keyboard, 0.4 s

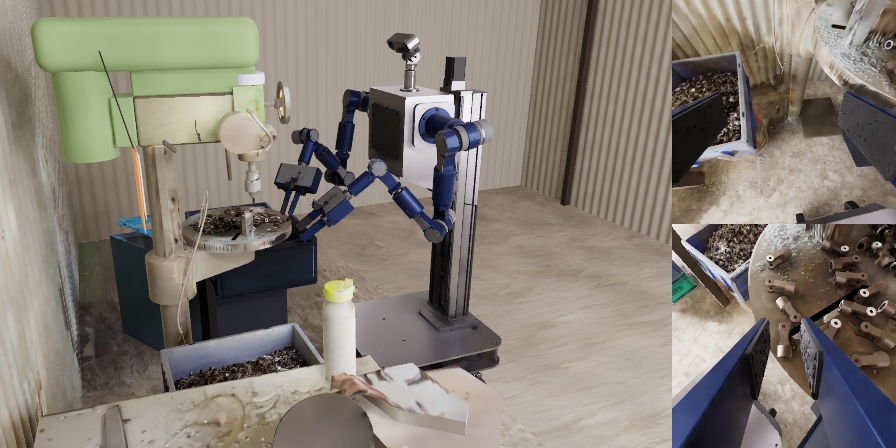R -171 667 1958, -28 76 -59, -90 0 43, 23. L -103 650 1719, -77 62 -15, -18 0 98, 86. Base. Camera 702, 0 34 94, 100 0 0

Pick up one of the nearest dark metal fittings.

R> a1 f12 s1 x1
